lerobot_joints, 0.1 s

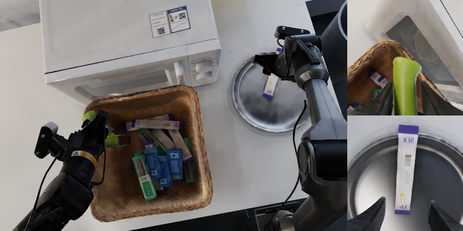R joints -11 116 -83 -3 57 19, 408 -370 82, 10 -7 -99, -47 -88 1, 51. L joints -43 80 -66 37 55 -114, 309 116 256, 67 -3 -74, 57 -62 54, 31. Camera 158 -104 889, 22 6 -97, -16 -98 -10
{"right_j1.pos": -10.9, "right_j2.pos": 115.6, "right_j3.pos": -83.2, "right_j4.pos": -3.1, "right_j5.pos": 56.6, "right_j6.pos": 19.4, "right_grip.pos": 51, "left_j1.pos": -43.4, "left_j2.pos": 80.3, "left_j3.pos": -66.0, "left_j4.pos": 37.0, "left_j5.pos": 55.2, "left_j6.pos": -113.6, "left_grip.pos": 31}

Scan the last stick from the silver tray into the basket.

{"right_j1.pos": -11.3, "right_j2.pos": 120.9, "right_j3.pos": -84.8, "right_j4.pos": -3.1, "right_j5.pos": 51.9, "right_j6.pos": 18.9, "right_grip.pos": 45, "left_j1.pos": -43.4, "left_j2.pos": 80.3, "left_j3.pos": -66.0, "left_j4.pos": 37.0, "left_j5.pos": 55.2, "left_j6.pos": -113.6, "left_grip.pos": 0}
